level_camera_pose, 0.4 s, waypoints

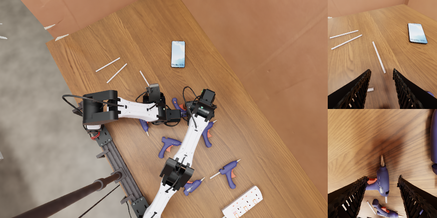R 139 959 182, -10 98 18, 13 20 -97, 61. L -49 927 275, -15 59 80, 99 2 17, 45. Camera 999, 1 98 21, 100 -1 0
R535740296490598518513520403061 L488732319485559580599502517045

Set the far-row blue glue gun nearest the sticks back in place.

R534733295506598519516518403062 L487733323478555581597501525044
